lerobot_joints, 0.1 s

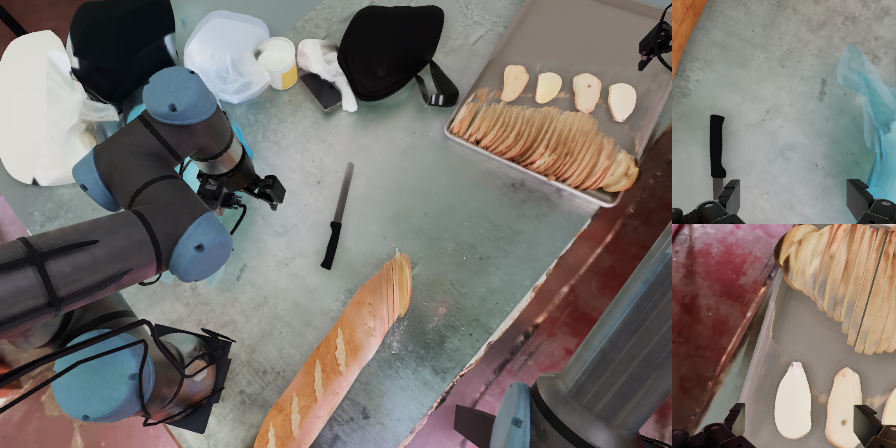R joints 72 -37 57 -110 -90 -14, 810 -482 160, 0 0 -100, 6 100 0, 88. L joints 56 -102 140 -128 -90 -34, 340 290 212, 0 1 -100, 0 100 1, 87. Camera 84 -9 871, 34 18 -92, 22 -97 -11
{"right_j1.pos": 72.2, "right_j2.pos": -36.9, "right_j3.pos": 56.6, "right_j4.pos": -109.6, "right_j5.pos": -90.1, "right_j6.pos": -14.3, "right_grip.pos": 100, "left_j1.pos": 55.9, "left_j2.pos": -101.9, "left_j3.pos": 139.6, "left_j4.pos": -127.6, "left_j5.pos": -90.1, "left_j6.pos": -34.0, "left_grip.pos": 99}

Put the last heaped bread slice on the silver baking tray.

{"done": true}
